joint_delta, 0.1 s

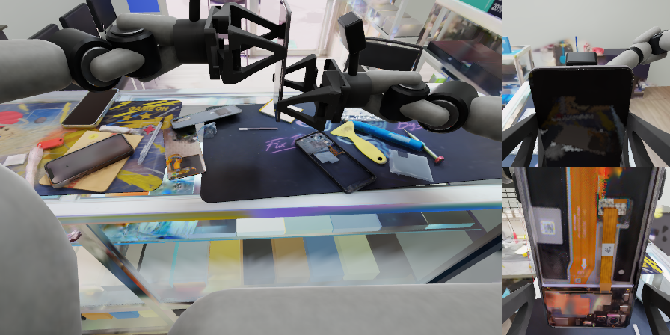R joints -43 68 -49 -125 66 -9 -47, 435 6 145, 0 100 0, 100 0 -1, 89. L joints -68 72 -66 -117 80 -14 -55, 435 21 222, -1 -100 0, -100 1 -1, 73. Torso joints 680. Base. Camera 65 62 356, 68 -1 -73, -2 -100 0

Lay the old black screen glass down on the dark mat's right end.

R499500500500500500500495 L500500500500500500500489 B500500500
